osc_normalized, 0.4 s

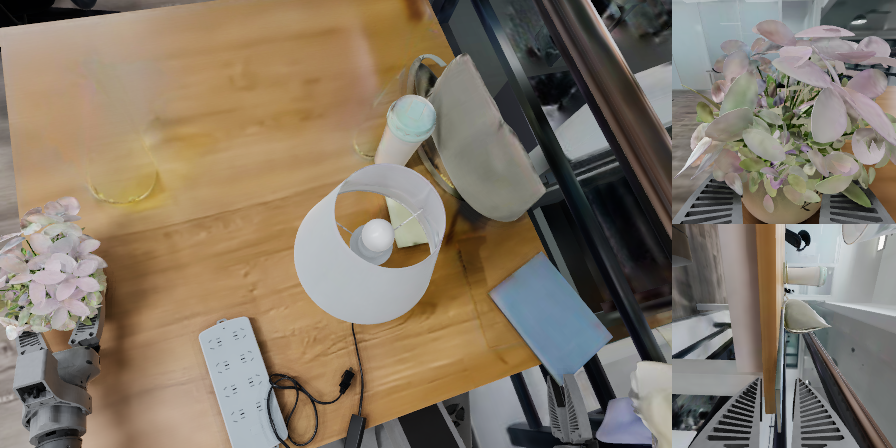R 255 -263 5, 96 -28 -3, 3 -1 100, 42. L 658 587 48, 94 1 -33, 1 -100 0, 106. Camera 408 293 878, 29 -23 -93, -29 -95 14

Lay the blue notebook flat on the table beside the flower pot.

[0.067, -0.012, 0.002, 0.001, -0.017, 0.002, 0.26, 0.000, 0.000, 0.000, 0.000, 0.000, 0.000, -0.10]
